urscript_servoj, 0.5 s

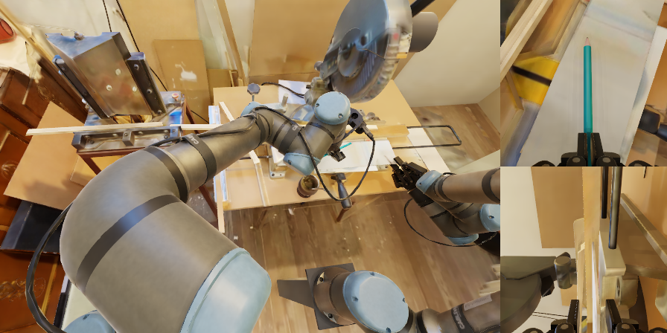R joints -143 -124 -118 -115 -164 -87, 399 -639 93, 95 32 0, 0 0 -100, 26. L joints -134 -124 -84 -40 80 24, 435 -365 149, 15 -41 -90, -94 -34 0, 6. Camera 78 -1 775, 46 -11 -88, -13 -99 5
servoj([-2.5031, -2.1572, -2.0558, -2.0131, -2.8577, -1.5162]) # right
rq_move(178) # right
servoj([-2.3360, -2.1660, -1.4599, -0.6934, 1.4002, 0.4107]) # left
rq_move(236) # left

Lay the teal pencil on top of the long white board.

servoj([-2.6455, -2.0732, -2.1552, -2.0101, -2.7595, -1.5299]) # right
rq_move(74) # right
servoj([-2.3349, -2.1973, -1.4863, -0.6359, 1.3996, 0.4115]) # left
rq_move(255) # left
